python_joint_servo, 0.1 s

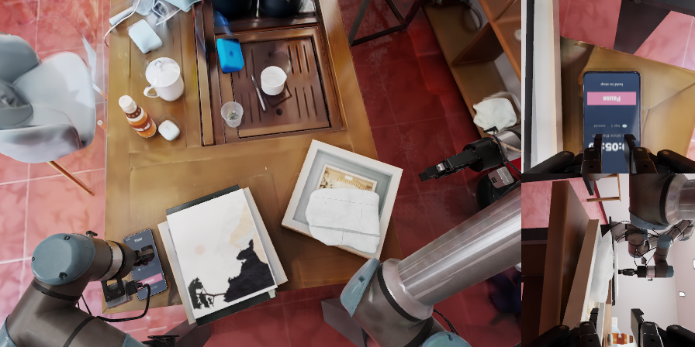R joints 34 -50 93 -52 -67 -85, 383 -448 95, -19 97 -14, 0 14 99, 38. L joints 58 -115 153 -128 -90 -47, 263 294 54, 0 -1 -100, -25 97 -1, 26. Camera 201 0 851, 30 -4 -95, -13 -99 0
right.servo_j([0.597, -0.865, 1.617, -0.903, -1.172, -1.485])
right.gripper.move(0.038)
left.servo_j([1.006, -2.015, 2.672, -2.231, -1.575, -0.815])
left.gripper.move(0.026)

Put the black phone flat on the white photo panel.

left.servo_j([1.007, -2.009, 2.674, -2.236, -1.576, -0.812])
left.gripper.move(0.031)
